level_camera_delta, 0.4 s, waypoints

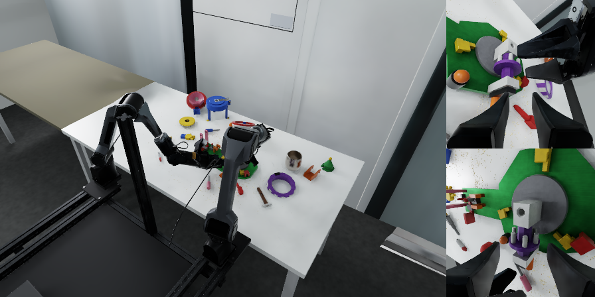R 64 863 991, -40 86 33, 66 52 -54, 59. L -3 865 951, 86 44 26, 51 -73 -46, 29. Camera 948, 0 63 77, 100 -1 0

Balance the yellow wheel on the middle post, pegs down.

R499500500500501500500 L481512493498500507499
